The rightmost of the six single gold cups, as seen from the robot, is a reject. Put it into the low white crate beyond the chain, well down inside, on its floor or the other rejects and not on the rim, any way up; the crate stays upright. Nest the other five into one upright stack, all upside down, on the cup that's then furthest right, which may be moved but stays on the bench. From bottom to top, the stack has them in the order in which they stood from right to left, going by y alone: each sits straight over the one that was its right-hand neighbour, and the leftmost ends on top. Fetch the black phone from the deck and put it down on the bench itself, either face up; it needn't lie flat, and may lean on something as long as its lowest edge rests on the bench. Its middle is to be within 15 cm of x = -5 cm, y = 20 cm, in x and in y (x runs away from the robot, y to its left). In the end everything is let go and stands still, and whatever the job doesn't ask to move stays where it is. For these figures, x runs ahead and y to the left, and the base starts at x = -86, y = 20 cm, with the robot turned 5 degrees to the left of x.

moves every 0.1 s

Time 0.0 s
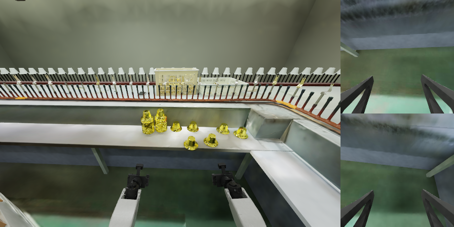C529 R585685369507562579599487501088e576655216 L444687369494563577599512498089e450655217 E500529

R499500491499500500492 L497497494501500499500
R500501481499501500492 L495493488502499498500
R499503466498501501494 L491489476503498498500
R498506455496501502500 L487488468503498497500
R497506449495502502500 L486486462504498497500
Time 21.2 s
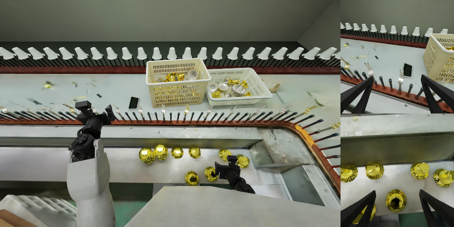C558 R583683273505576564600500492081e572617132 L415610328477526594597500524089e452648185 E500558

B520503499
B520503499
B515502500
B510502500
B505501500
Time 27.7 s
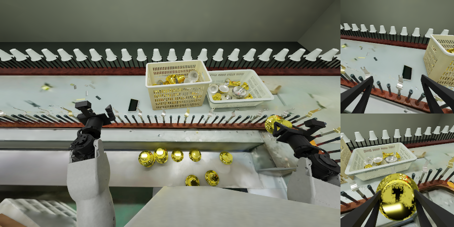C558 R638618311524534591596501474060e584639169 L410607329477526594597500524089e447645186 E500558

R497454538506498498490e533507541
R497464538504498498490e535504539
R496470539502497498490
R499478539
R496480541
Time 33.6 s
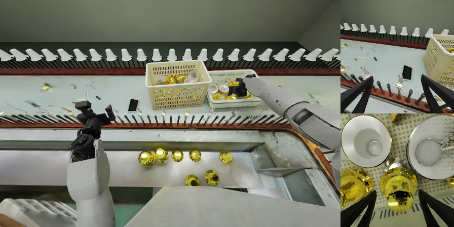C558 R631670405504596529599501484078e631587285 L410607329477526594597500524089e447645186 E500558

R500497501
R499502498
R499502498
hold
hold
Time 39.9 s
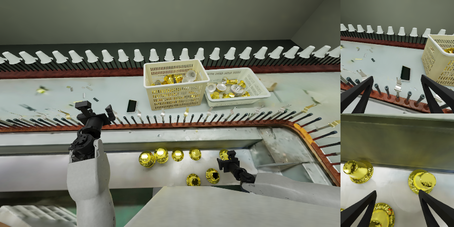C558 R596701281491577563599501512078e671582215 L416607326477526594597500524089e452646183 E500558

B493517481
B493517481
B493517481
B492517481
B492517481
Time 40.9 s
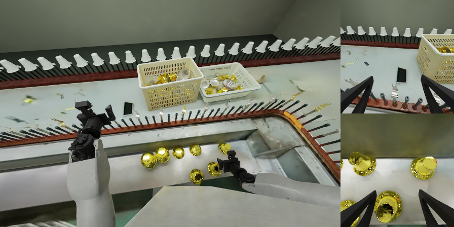C558 R591706277492577563599501511078e666588211 L411613324478526594597500523089e446651180 E500558

B493517481
B492517481
B492517481
B492517481
B492517481
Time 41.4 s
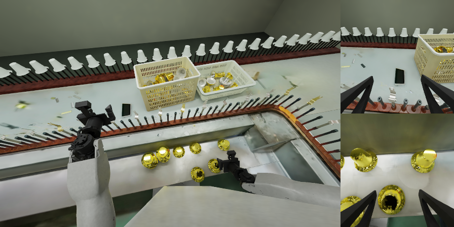C558 R592703284491577563599501512078e668585219 L412610329477526594597500524089e449648186 E500558

B493517481
B493518481
B493518481
B492518481
B492517481
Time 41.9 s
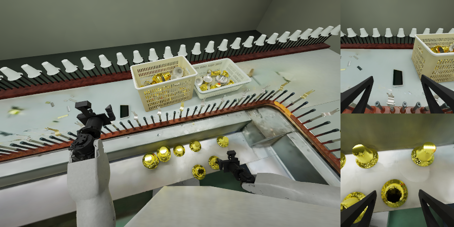C559 R591702279492577564599501511078e666584212 L412608327478526594597500522089e446647183 E500558

B492517481
B492517481
B493517481
B493517481
B494513487
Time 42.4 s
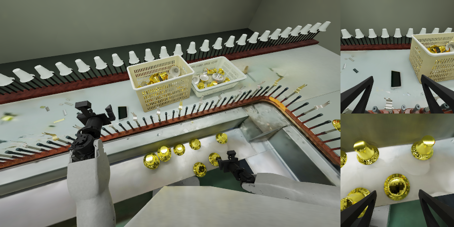C558 R594698283491577563599501513078e670580218 L414605328477526594597500524089e451643185 E500558

B496508492
B497504497
hold
hold
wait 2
R499508503
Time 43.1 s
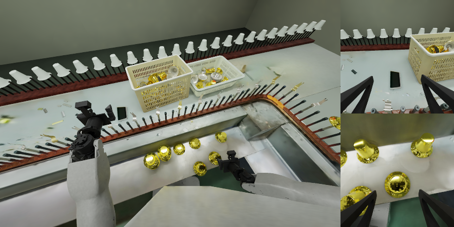C558 R594698283491577563599501512078e669581218 L414605328477526594597500524089e451643185 E500558

R499518506
R498532510
R493540512
R493541511
R494537510
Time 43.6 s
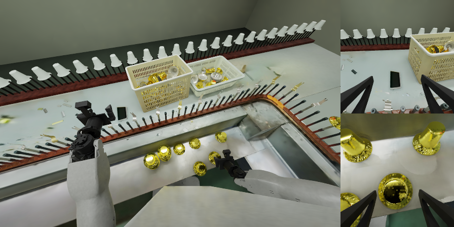C558 R595714288492577564599500512078e664591221 L414605328477526594597500524089e451643185 E500558

R495529507
R497523504e488519499
R497512502500499501460e493511496
R498506497500499500460
R498503494499500500470
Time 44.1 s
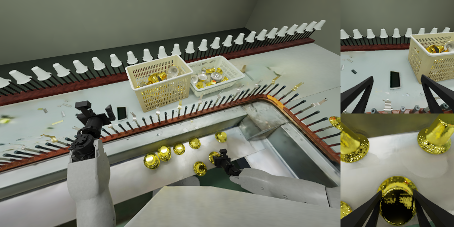C558 R593721291490576565599501513057e661597222 L414605328477526594597500524089e451643185 E500558

R498502496499500500479
R500502497499500500479
R500502497499500500479
R501493497
R501485497
R499469498
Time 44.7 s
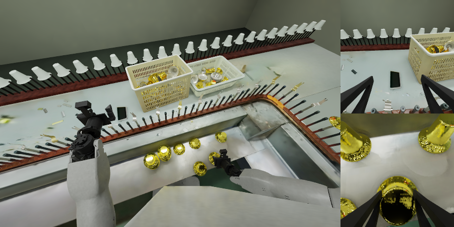C558 R593718290490577563599502513057e662595221 L414605328477526594597500524089e451643185 E500558

R502456500
R503452504
R504453511
R503464520
R502473525501501500490
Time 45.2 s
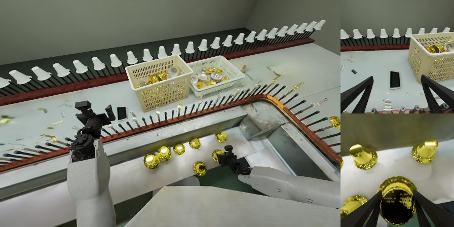C558 R594700293491577563599501513057e668584220 L414605328477526594597500524089e451643185 E500558

R503485537
R501492546501501500490
R500497550502502500490e491516511
R499500548e489518511
R497503530
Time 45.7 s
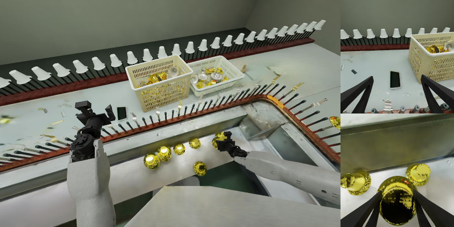C558 R596697315494575565600500509057e666588225 L414605328477526594597500524089e451643185 E500558

R497506515
R498501510
R499498506
R499497503
R498497502
R498497502
R498497502
R499498502
R499498501
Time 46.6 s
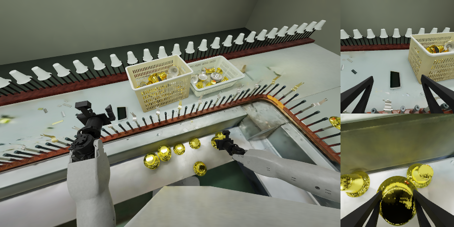C558 R596699317493576564600500510057e664590227 L414605328477526594597500524089e451643185 E500558

R499498501
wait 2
R506499507
R513500513
R528502526
R537503533
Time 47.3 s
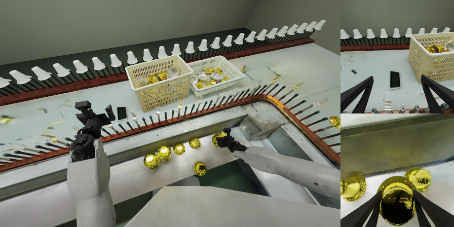C558 R601700323492576564599502511057e664590228 L414605328477526594597500524089e451643185 E500558

R541503536
R539503535
R528509525
R519514517
R507519508
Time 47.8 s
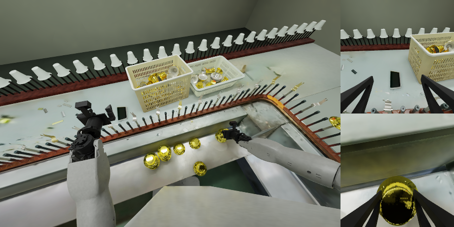C558 R616703337493576565600500510057e663591232 L414605328477526594597500524089e451643185 E500558

R502523502
R499524499
R499525497
R500522497e489516498
R500520497e490515497
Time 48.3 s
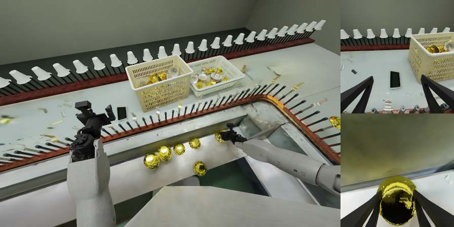C558 R616714338493576565600501510057e658598233 L414605328477526594597500524089e451643185 E500558

R499514495499501500524
R500508495499500500524
R500502498499500500521
R501501498499500500505
R502492494
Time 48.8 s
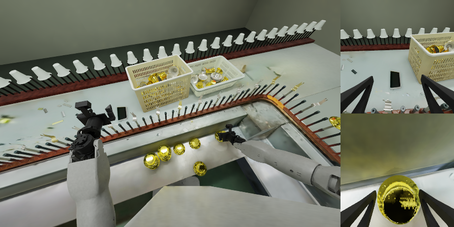C558 R615717337493576564599501510078e657600233 L414605328477526594597500524089e451643185 E500558

R502484489
R503470483
R509462478
R504463477
R498469479
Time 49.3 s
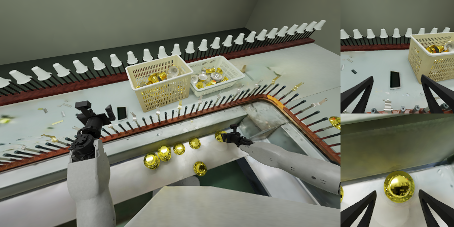C558 R615703331493576564600501510078e664590228 L414605328477526594597500524089e451643185 E500558

R483480481500498499500
R468488482500496500500
R453494482499494501500
R443499480499494501500
R434500480499493501500e487525497
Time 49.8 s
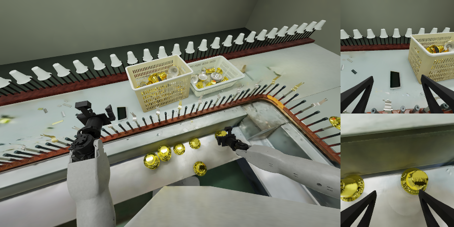C558 R598697322490576564599500516078e664590227 L414605328477526594597500524089e451643185 E500558

R429500479499493501500e483529497
R429502475499493501500
R429503474498493502500
R439500481499494502500
R448498486500495501500
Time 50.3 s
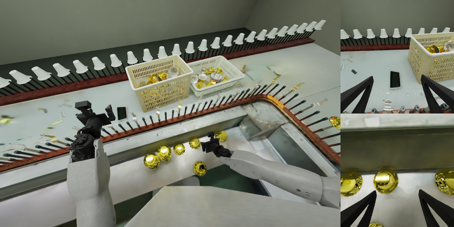C558 R567697313482576562596501526078e656603227 L414605328477526594597500524089e451643185 E500558

R464498490500496500500
R475498493e489513496
R488499495e494507495
R497501495
R499501495
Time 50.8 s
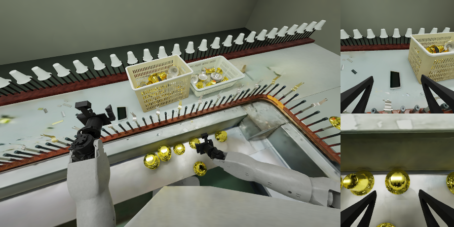C558 R558697311480576562596501529078e652608227 L414605328477526594597500524089e451643185 E500558

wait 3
R500506502
R499513506
R498523511
R494530514
R493529513
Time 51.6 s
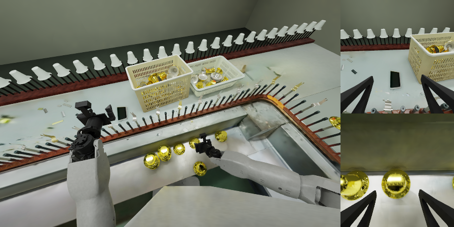C558 R558705314481577561596501529078e648612228 L414605328477526594597500524089e451643185 E500558

R494525511
R496520510
R497518509
R497517508
R496517507e487511499
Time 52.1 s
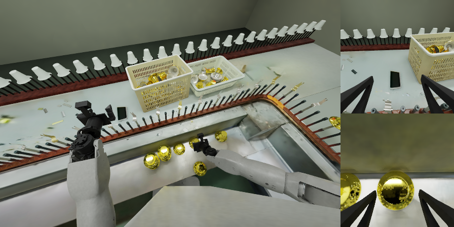C558 R557716318481577561596501529078e642617231 L414605328477526594597500524089e451643185 E500558

R496516506e487510498
R496515503
R497509500500499500460
R499504499500499500460
R499501499500499500470
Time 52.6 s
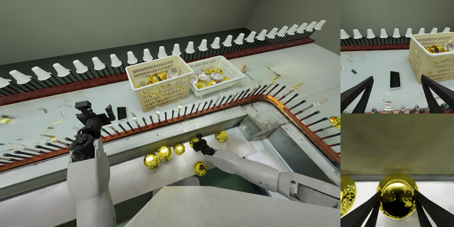C558 R555721320480576562596501530060e638621231 L414605328477526594597500524089e451643185 E500558

R500500500500500500477
R500501500500500500477
R501501500500500500477
R500492500
R501484499
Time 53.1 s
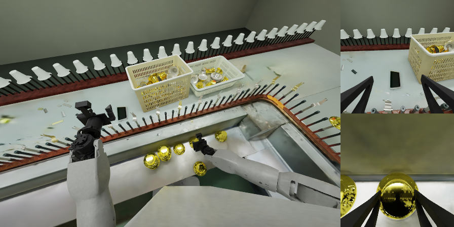C558 R555720320480576561595501530060e639620231 L414605328477526594597500524089e451643185 E500558

R500467499
R501456500
R507451502
R511452503e520481491
R520461501501502500490e520480489
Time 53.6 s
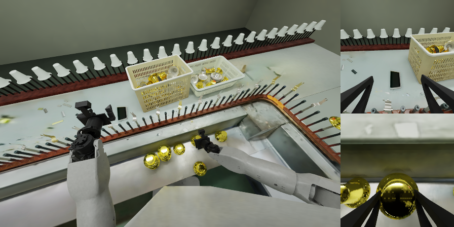C558 R556701321480576562596501530060e647613229 L414605328477526594597500524089e451643185 E500558

R526472497
R538485493499503500490
R549490495499504499490
R560493497501505499490
R563494495501505499490
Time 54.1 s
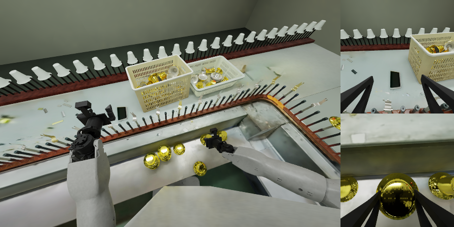C558 R577695319483576563597502524060e658601224 L414605328477526594597500524089e451643185 E500558

R558497494500505499490
R550497495499504499490e516475484
R535496498e510483488
R524499494500502499490
R510502492
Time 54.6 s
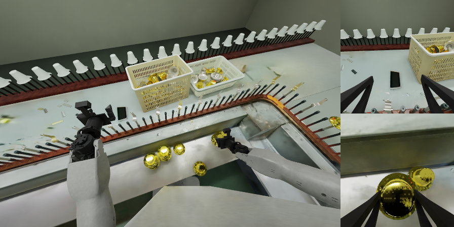C558 R595693318487576564598501519060e665591219 L414605328477526594597500524089e451643185 E500558

R503500497
hold
R500498500
R500498500
R500498501
R500498501
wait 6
R507499506
R513500513
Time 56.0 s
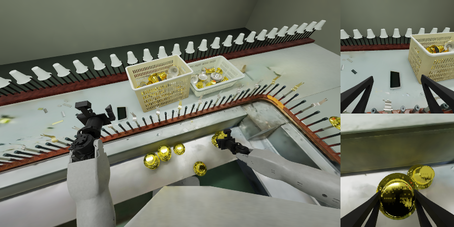C558 R596695318487576563598501519059e665591219 L414605328477526594597500524089e451643185 E500558

R526503524
R535502534
R538502537
R536502535
R524509524
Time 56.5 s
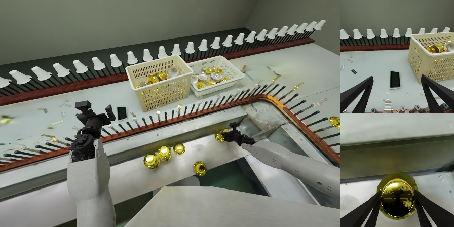C558 R612697332488576564598501518059e664591222 L414605328477526594597500524089e451643185 E500558

R516514517
R505518509
R500521504
R498523500
R498522500
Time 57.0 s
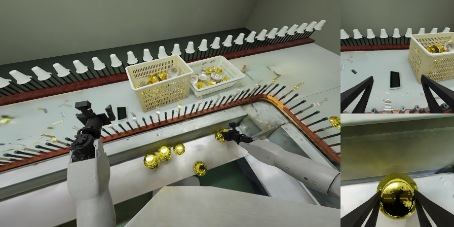C558 R612710335488576564598501518059e656601224 L410608327476526594597500524089e447647184 E500558

R499519501
R498517501e489515499
R498509501500500500522e492510498
R498505498499500500522
R499503496499500500519
